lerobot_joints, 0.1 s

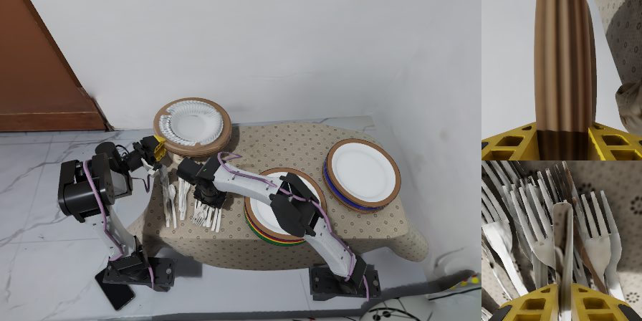R joints 63 137 114 -61 5 86, 233 118 33, 12 6 -99, -38 -92 -10, 8. L joints 20 104 30 63 66 99, 381 288 138, 69 -72 -8, -7 4 -100, 29. Camera -159 19 965, 51 1 -86, 5 -100 2
{"right_j1.pos": 63.0, "right_j2.pos": 136.7, "right_j3.pos": 114.0, "right_j4.pos": -60.9, "right_j5.pos": 4.6, "right_j6.pos": 85.7, "right_grip.pos": 9, "left_j1.pos": 19.7, "left_j2.pos": 104.2, "left_j3.pos": 30.3, "left_j4.pos": 62.7, "left_j5.pos": 65.6, "left_j6.pos": 99.2, "left_grip.pos": 31}

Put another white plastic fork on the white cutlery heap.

{"right_j1.pos": 63.0, "right_j2.pos": 136.5, "right_j3.pos": 114.3, "right_j4.pos": -61.1, "right_j5.pos": 4.5, "right_j6.pos": 86.1, "right_grip.pos": 30, "left_j1.pos": 19.7, "left_j2.pos": 104.2, "left_j3.pos": 30.3, "left_j4.pos": 62.7, "left_j5.pos": 65.6, "left_j6.pos": 99.2, "left_grip.pos": 0}
